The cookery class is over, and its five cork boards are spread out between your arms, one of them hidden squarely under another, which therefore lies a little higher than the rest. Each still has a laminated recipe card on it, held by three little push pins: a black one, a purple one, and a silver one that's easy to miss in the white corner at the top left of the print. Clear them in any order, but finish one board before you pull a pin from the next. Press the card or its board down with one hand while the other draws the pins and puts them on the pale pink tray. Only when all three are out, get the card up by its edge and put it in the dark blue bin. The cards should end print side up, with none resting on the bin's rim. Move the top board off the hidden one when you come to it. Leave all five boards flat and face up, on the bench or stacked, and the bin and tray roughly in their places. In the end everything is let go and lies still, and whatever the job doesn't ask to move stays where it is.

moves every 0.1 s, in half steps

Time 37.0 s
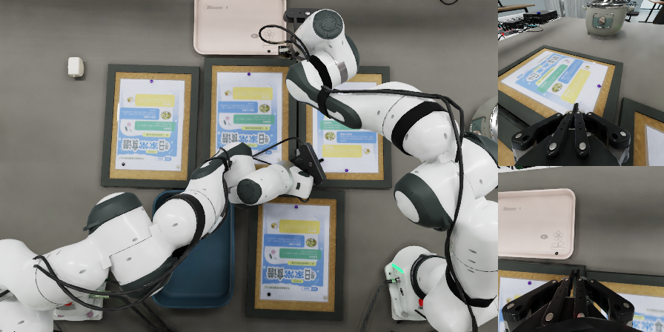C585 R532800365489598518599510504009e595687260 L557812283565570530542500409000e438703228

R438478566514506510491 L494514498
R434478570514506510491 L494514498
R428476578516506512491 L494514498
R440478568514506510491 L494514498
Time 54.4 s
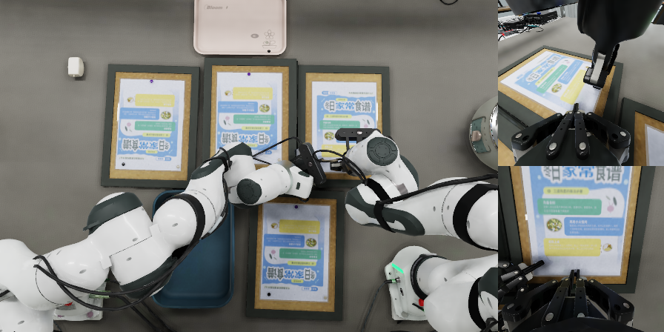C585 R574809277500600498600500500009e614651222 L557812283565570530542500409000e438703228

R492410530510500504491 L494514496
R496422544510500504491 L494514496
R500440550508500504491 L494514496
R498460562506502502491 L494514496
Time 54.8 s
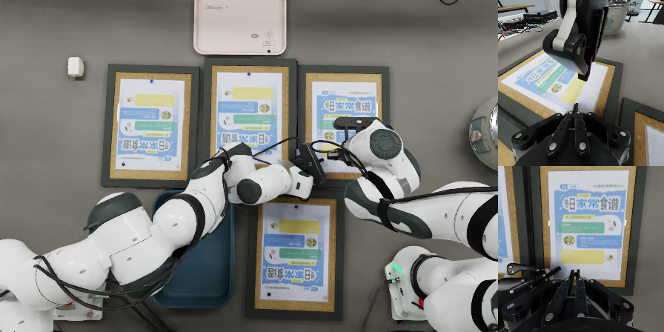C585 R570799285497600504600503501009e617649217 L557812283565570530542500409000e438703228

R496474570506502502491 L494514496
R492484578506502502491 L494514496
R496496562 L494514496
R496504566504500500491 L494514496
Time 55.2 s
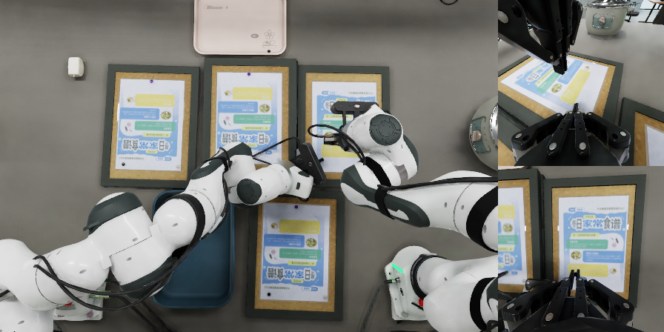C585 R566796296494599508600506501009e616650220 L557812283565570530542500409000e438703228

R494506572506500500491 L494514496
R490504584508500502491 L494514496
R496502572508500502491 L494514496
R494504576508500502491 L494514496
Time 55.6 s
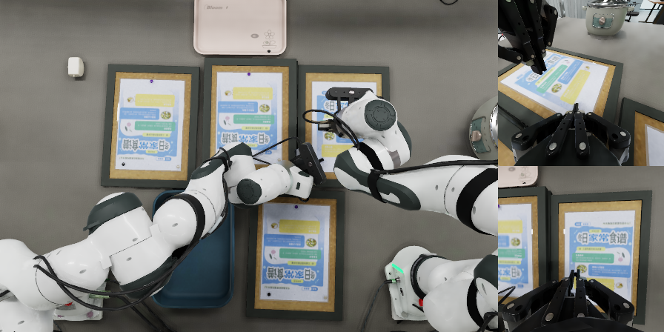C585 R561796307492599511600508501009e613653227 L557812283565570530542500409000e438703228

R492502580508500502491 L494514496
R488500590510500502491 L494514496
R492500574508500500491 L494514496
R490502578508500502491 L494514496
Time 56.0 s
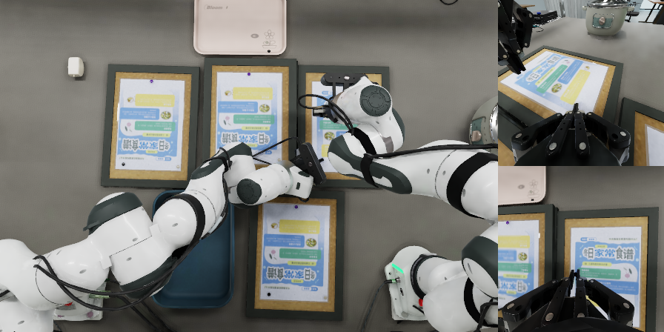C585 R557796318489598515599511501009e610656233 L557812283565570530542500409000e438703228

R486502580510500502491 L494514496
R482500588510500502491 L494514496
R488498574508500502491 L494514496
R486498576510500500491 L494514496
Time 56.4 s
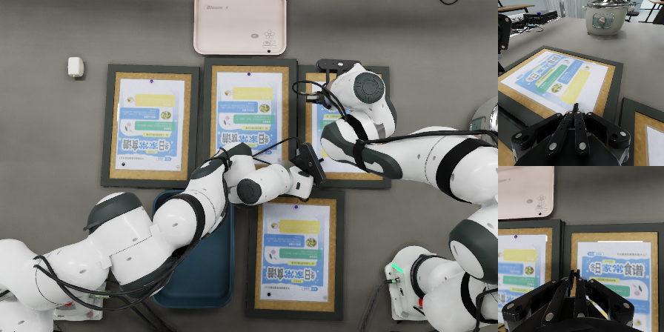C585 R552797329487597518599513501009e607661239 L557812283565570530542500409000e438703228

R482498580510500502491 L494514496
R476496588512500502491 L494514496
R484496574510500500491 L494514496
R480498576510500500491 L494514496
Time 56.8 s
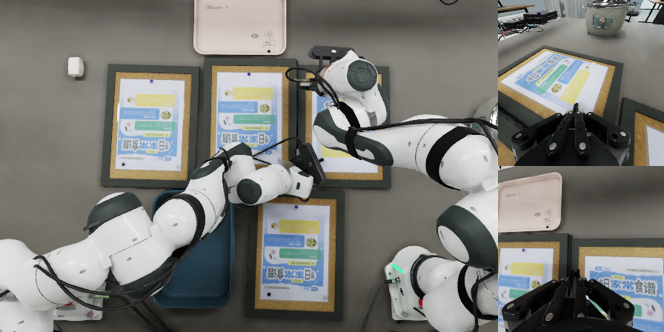C585 R546797339484596522599516502009e605665245 L557812283565570530542500409000e438703228

R478498580510500500491 L494514496
R472496588512500502491 L494514496
R478494574510500500491 L494514496
R474496576510500500491 L494514496
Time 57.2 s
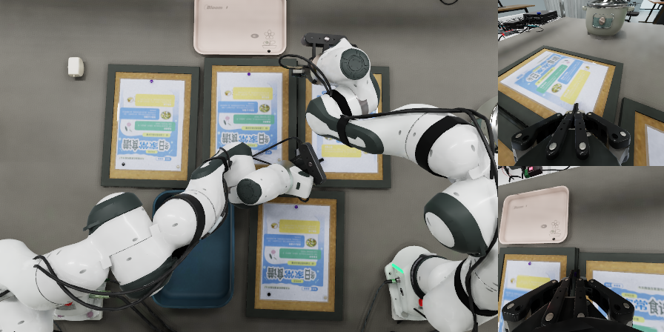C585 R540797350482595526598519502009e602671250 L557812283565570530542500409000e438703228

R468496578510500500491 L494514496
R460494584512500500491 L494514496
R470494570510500498491 L494514496
R468494572510500498491 L494514496
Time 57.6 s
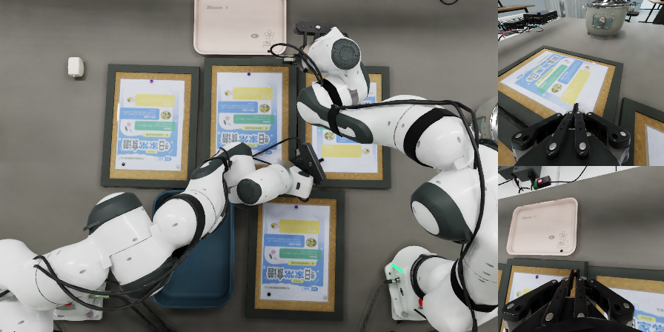C585 R533797360479593530598521503009e599678255 L557812283565570530542500409000e438703228

R466494576510500498491 L494514496
R462492584510500498491 L494514496
R470492572508502498491 L494514496
R468494574510502498491 L494514496
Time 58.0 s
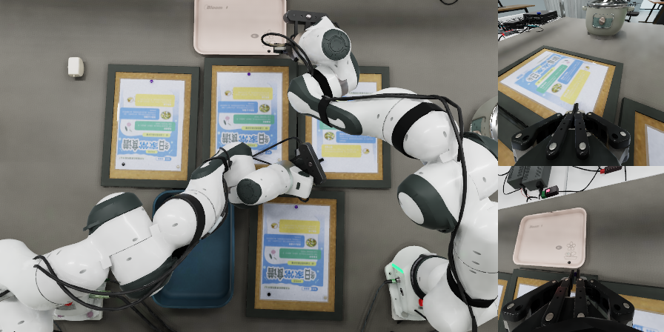C585 R526798369476591534597524504009e596686259 L557812283565570530542500409000e438703228

R466494578510502498491 L494514496
R460494584510502498491 L494514496
R468492574510502498491 L494514496
R464496578510502498491 L494514496
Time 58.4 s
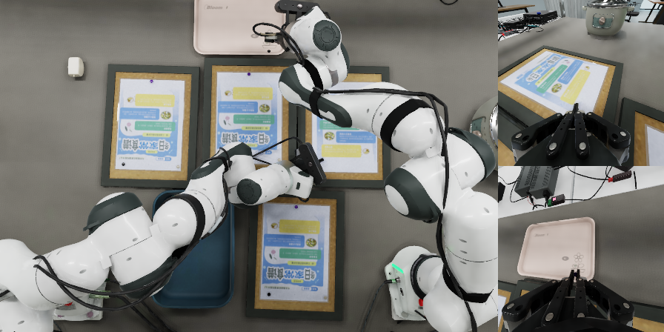C585 R519798379474589537596526506009e593695263 L557812283565570530542500409000e438703228

R462502580510502498491 L494514496
R460502582512502498491 L494514496
R472498566510502496491 L494514496
R482514550508502496491 L494514496
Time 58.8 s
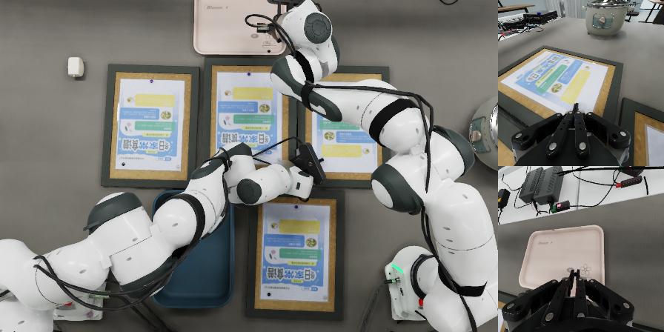C585 R513800387472587540596528507009e590707266 L557812283565570530542500409000e438703228

R492522534506504494491 L494514496
R500520526506504494491 L494514496
R504518520506504494491 L494514496
R506512516504504494491 L494514496
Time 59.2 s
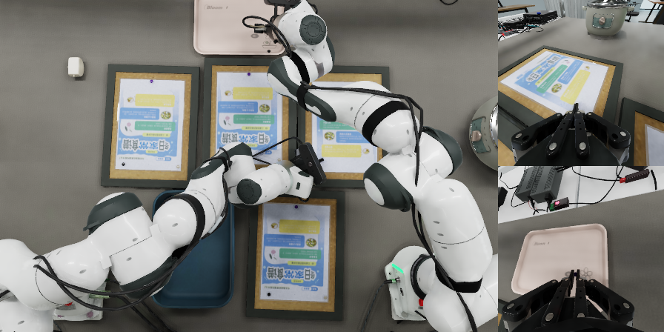C585 R511807389472587540596528507009e589715267 L557812283565570530542500409000e438703228

R506506516504504494491 L494514496
R506502516506504494491 L494514496
R506500514504504494491 L494514496
R508500512504502494491 L494514496
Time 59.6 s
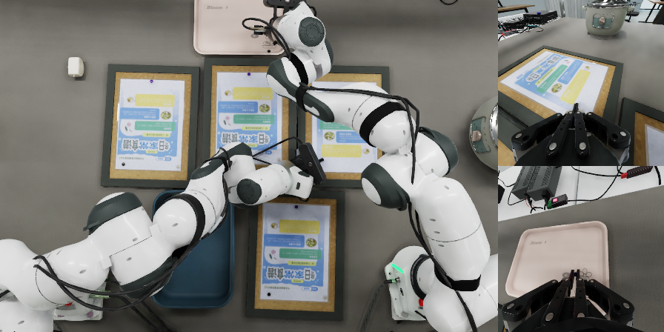C585 R511810390472587540596528507009e588718268 L557812283565570530542500409000e438703228

R508500512504504494491 L494514496
R508500512504504494491 L494514496
R508494512504502494491 L494514496
R508488512506502496491 L494514496
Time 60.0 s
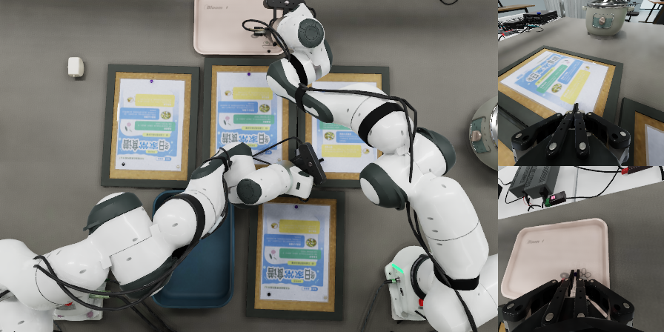C585 R511812390472587540596528507009e588720268 L557812283565570530542500409000e438703228

R508484512506502496491 L494514496
R508482512506502496491 L494514496
R508482512504502494491 L494514496
R508482512504502494491 L494514496
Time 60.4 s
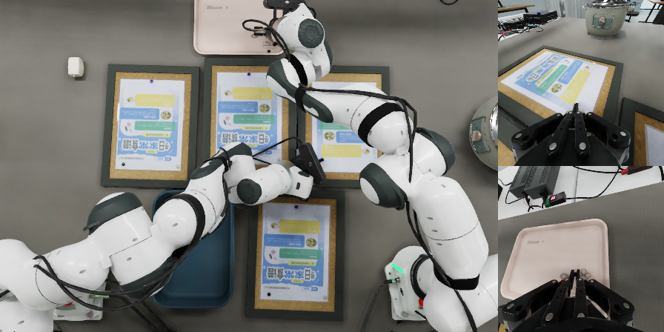C585 R511812390472587541596528507009e588721268 L557812283565570530542500409000e438703228

R506484510504502494491 L494514496
R506488504502502496491 L494514496
R504494500 L494514496
R504498498 L494514496
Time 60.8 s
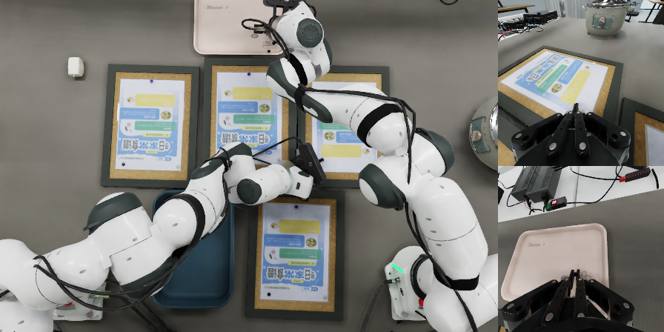C585 R511810391473586543596527507009e588721268 L557812283565570530542500409000e438703228

R506498498 L494514496
R504498498 L494514496
R504498496 L494514496
R502498496 L494514496
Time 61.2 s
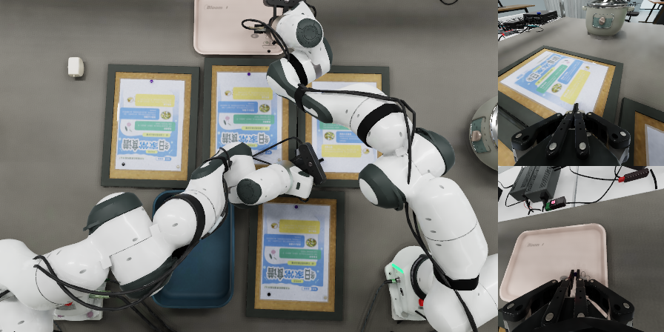C585 R512811391474587543596526506009e588720268 L557812283565570530542500409000e438703228

R502498496 L494514496
L494514496
L494514496
L494514496
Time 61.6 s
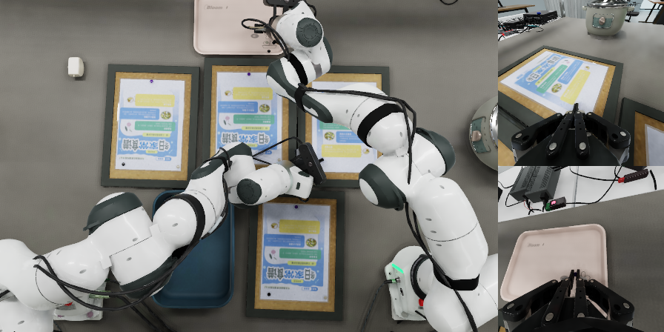C585 R512810391474587542596526506009e588720268 L557812283565570530542500409000e438703228

L494514496
L494514496
R502500498500500500517 L494502496
R500500498500500500517 L494488496
R500498500500500500517 L496468496500504508500
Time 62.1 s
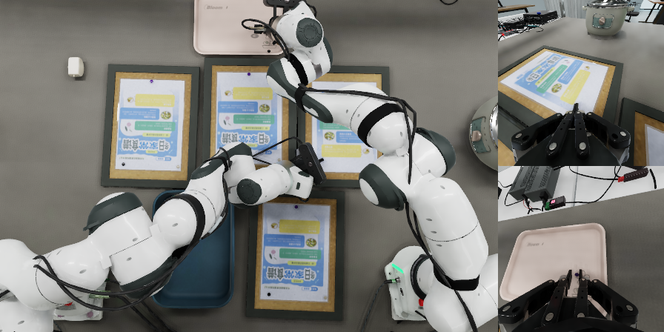C585 R512810391474587542596526506023e588720268 L557812283565570530542500409000e438702228

R500500500500500500507 L498448494504508510500
R500486500 L502440490512518516540
R500474500 L508434486518526520540
R502450496500500500529 L512436480524532524540
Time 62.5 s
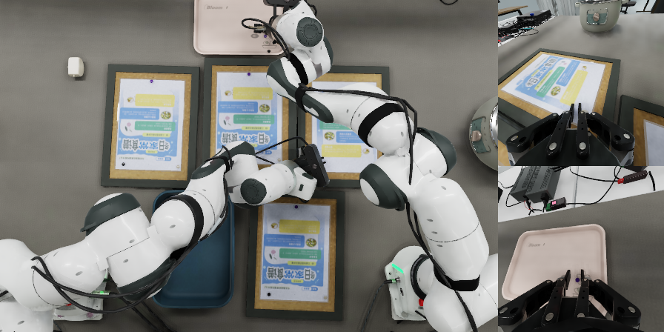C585 R512808391474587542596526506027e588718267 L557810282562572529534508406019e438700227

R506430492500500500529 L514442480528536526537
R526434470496502498528 L514450482528536524525
R546446448492502496514 L512456488528532522513
R558462434490502494500 L508460494524528520500
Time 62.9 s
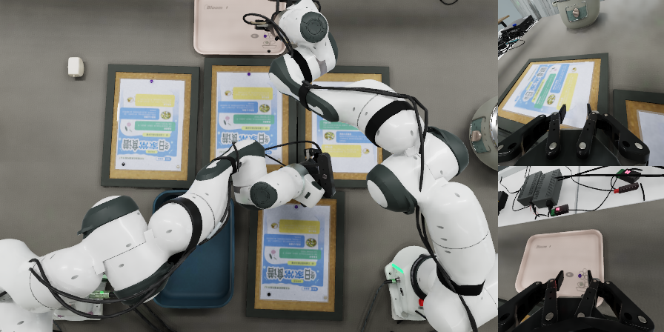C585 R514799388475588541597525505055e589707266 L560807279559576528516523404050e437698226

R568478424490502494500 L506460496524526518500
R572486418492502496500 L506460498522526518500
R572494416492502496500 L508460498522526518500
R556496432494502498500 L506460500518518514500
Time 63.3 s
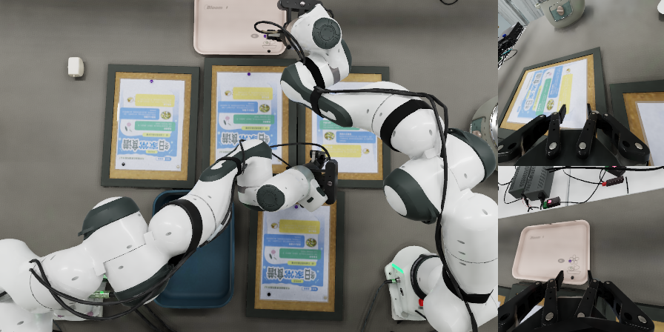C585 R524797378478590537597522503055e593692262 L561807278555578529502533406050e437698225

R556496434494502498500 L508458498518520514500
R556494434494502498500 L508460496518522514500
R560494430 L510460496520524516500
R548492446496502500500 L508460498516518512500
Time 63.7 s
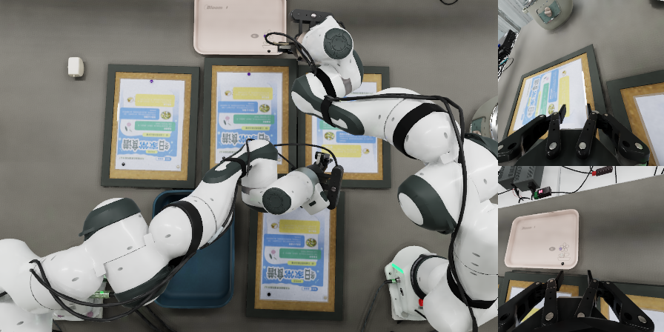C585 R532798368481592533598520501055e596682258 L562807277553580530491540409050e438698225

R550490444496502500500 L510462498516520512500
R552488442496502500500 L510462496518522514500
R556490436496502500500 L512464496520524516500
R542490450 L510462498516518512500
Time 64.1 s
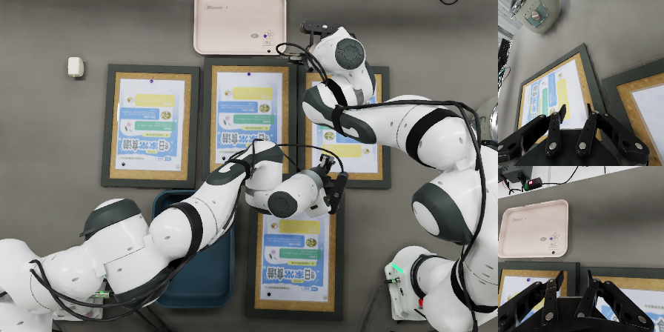C585 R541798358483594530598518499055e600675253 L563807275550581531479546414050e438698224

R544490446496500500500 L512462500516520512500
R546488444496500500500 L512464500516522512500
R552488438496500500500 L514466498518524514500
R542488454 L512466502516520510500
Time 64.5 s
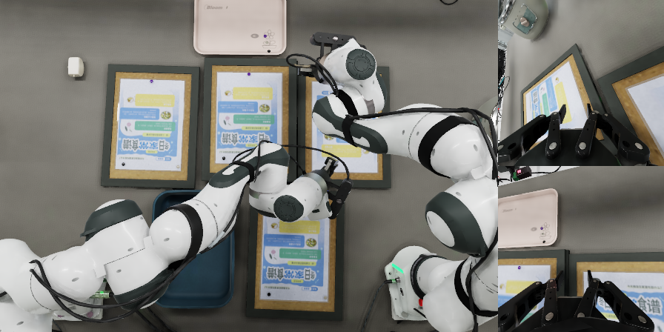C585 R549798349486595526599516497055e603669249 L564806274548582531467550420050e438698224

R544486452498500502500 L514466504516520512500
R546486448498500502500 L514468504516522512500
R550486442496498500500 L516468504518524514500
R538486456 L516468506514520510500
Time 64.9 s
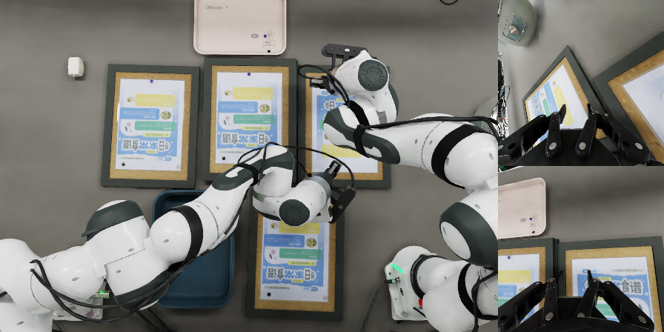C585 R557798339488597523599513495055e607664244 L565806272545583532455552427050e438699223

R538484454498498502500 L516468508514520510500
R540484452498498502500 L518468508516522512500
R548486446496498502500 L518468508518526514500
R536484460 L516466510514520510500
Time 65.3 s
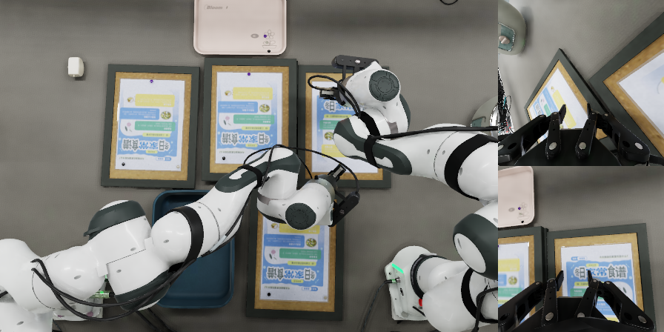C585 R565799330490598520599511494055e611659239 L566806271542584533444553436050e439700223

R538484456498498502500 L518466510514520510500
R538482454498498502500 L516466512516522512500
R544484446496498502500 L518466510516526514500
R534482460 L518466512514520510500
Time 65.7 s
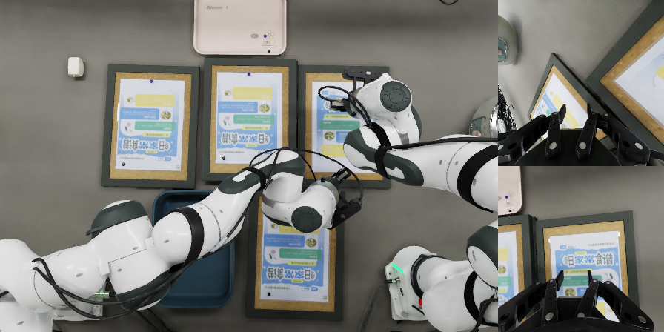C585 R573799321492598516599509493055e614656234 L568806269540586533434552446050e439701223

R538482458498498504500 L518464512514520510500
R540482456498498504500 L518464512514522512500
R546484448496500502500 L518464510516526514500
R532482462 L518464512514520510500
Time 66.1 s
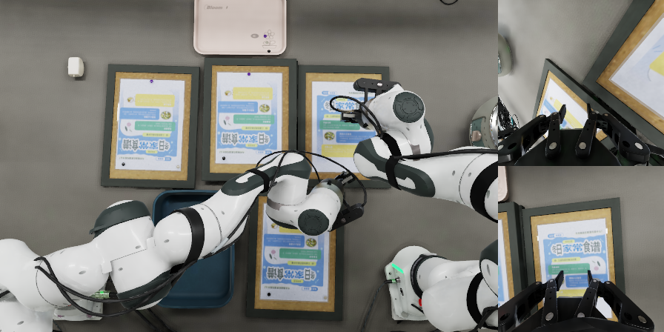C585 R581799312494599513599507492055e617652228 L569806268537587534425549456050e440703223

R534484460498498502500 L518464514514520510500
R538484456496498502500 L518466514514522512500
R548488450496498502500 L520466512516524514500
R538486464 L518464514514520510500
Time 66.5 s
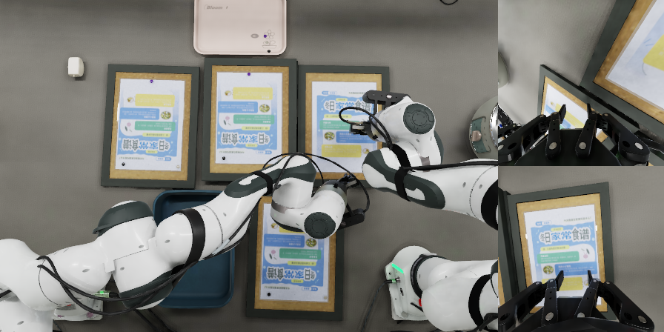C585 R588800302496599510599505491055e620650223 L570806267534587534417545467050e441705223

R538498466496500502500 L520464514516522512500
R534508470496500502500 L520464514518526514500
R532514474 L520464512518526514500
R522524488500498502500 L524466510518528514500
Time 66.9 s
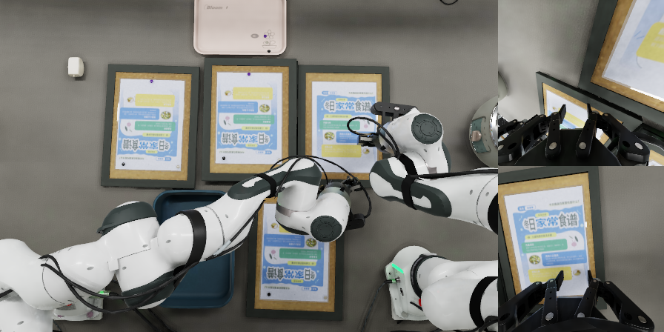C585 R595803294497600505599503490055e622649221 L571806266532588535410540481050e442707222

R512528506 L524468510520528516500
R504526518504498504500 L524470510518526514500
R498528528 L524474510518524514500
R496530534 L524476512518522512500
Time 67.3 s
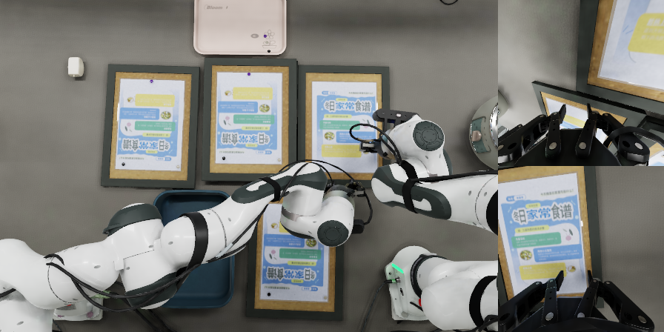C585 R597807290497600505599503490055e622650222 L573807265529589537405532495050e443711221

R494532538 L522478514516520510500
R492526538 L520474518514514506500
R492518538 L518474520510510504500
R490512540 L514474522510506502500
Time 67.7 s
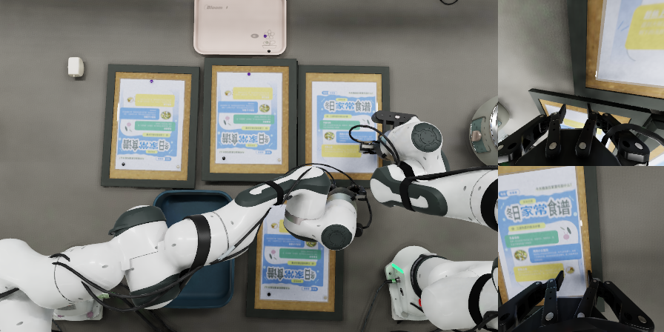C585 R597810290497600504599503490055e621651225 L574810264527588538404528504050e444716220

R490506542506498504500 L514476522508504500500
R490504542506498504500 L512476520508504500500
R490504542504498504500 L510474520506502500500
R492506536 L508474520506500498500
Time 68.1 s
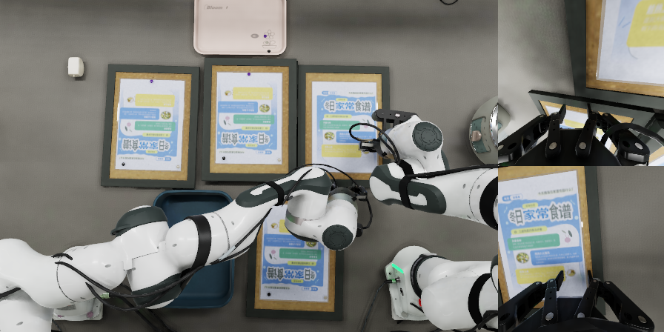C585 R597809292496600506599504490055e620651226 L574810264527588539404527506050e444717220

R492506528 L508474520
R494506516 L508474520
R496504506 L508474520
L506474518
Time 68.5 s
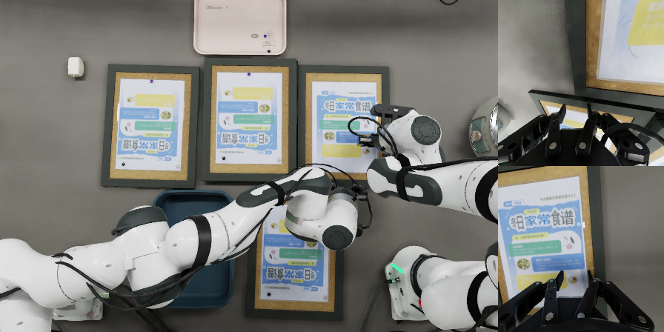C585 R596811296496600506599505491055e619652229 L575810265527588539404527507050e444718220

R500496496 L506474516
R500494496 L504476514
R500494496 L502482510
R500494496 L500490504
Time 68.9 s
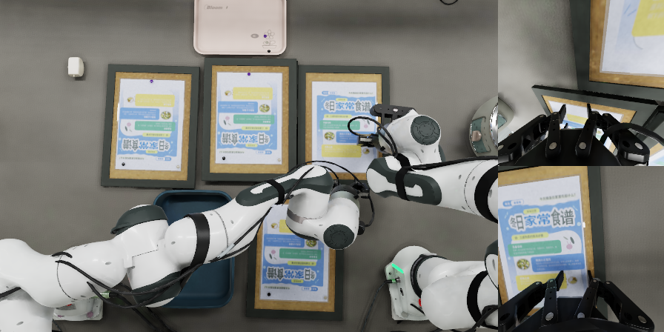C585 R596811296496600506599505491055e619653229 L576807267528587541404528507050e444718221

R500494496 L498496500
R500494496 L498500496
R500494496 L498500496
R500494496 L498500496
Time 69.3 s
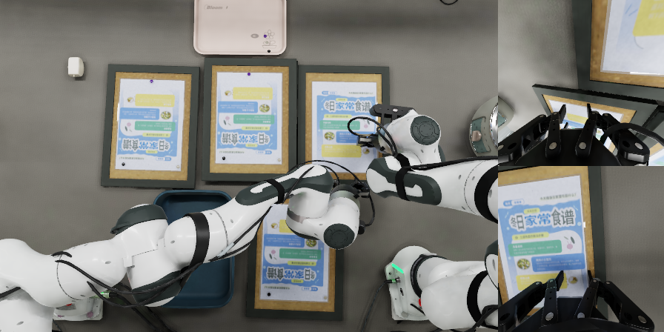C585 R596811296496600506599505491055e619652229 L576807267528587541404528506050e444718221

R502494496
R502494496
R502494496
R502496494
R502498494
R500498496
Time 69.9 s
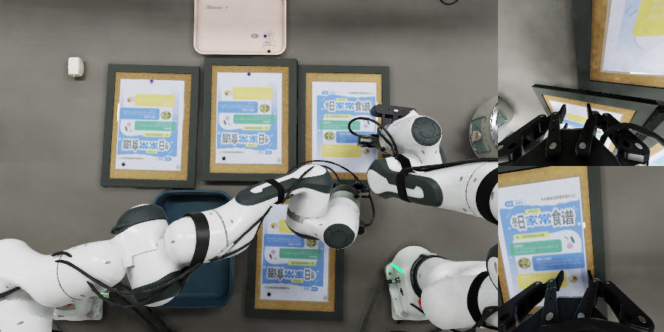C585 R596810295496600506599505491055e620652228 L576807267528587541404528506050e444718221

hold
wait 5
R500502500 L496500502
R500504500 L496500502
R500506500 L496500502
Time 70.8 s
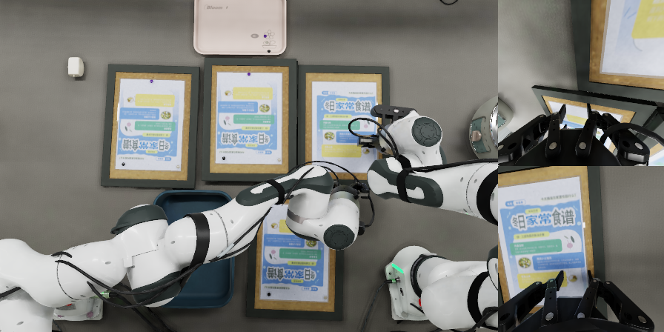C585 R596810295496600506599505491055e620652228 L576808266528587540404528506050e444718221

R502506500 L496500502
R502508500 L496500504
R502508502 L496502504
R502512502500502498500 L496504504
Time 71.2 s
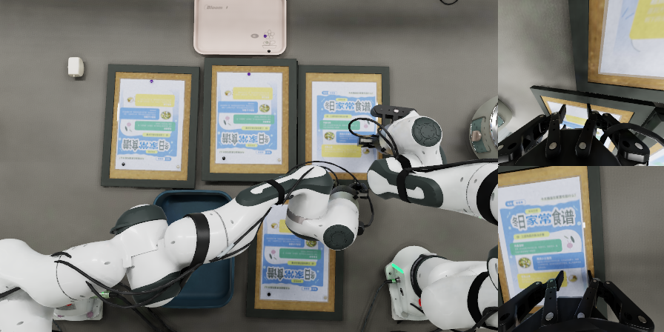C585 R596810295496600506599505491055e620652228 L575808266527587541404527506050e444717221

R504514502 L496504504
R504516502 L496506504
R504518502 L498506504500502498500
R504520504 L500504504
